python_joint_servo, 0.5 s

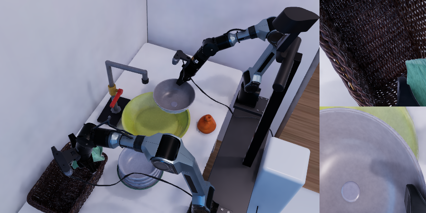R joints 22 75 -45 12 33 12, 287 -160 165, 42 30 -86, 10 -95 -28, 6. L joints 7 110 -96 1 59 -56, 461 374 173, 35 5 -94, 85 -44 29, 29. Camera -46 754 1186, 27 -57 -78, -90 -43 0
right.servo_j([0.384, 1.316, -0.790, 0.213, 0.582, 0.203])
right.gripper.move(0.006)
left.servo_j([0.124, 1.917, -1.668, 0.012, 1.028, -0.984])
left.gripper.move(0.029)

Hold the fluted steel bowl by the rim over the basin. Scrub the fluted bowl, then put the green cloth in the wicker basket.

right.servo_j([0.387, 1.313, -0.787, 0.208, 0.583, 0.213])
right.gripper.move(0.000)
left.servo_j([0.203, 2.187, -1.996, 0.003, 1.151, -0.920])
left.gripper.move(0.000)
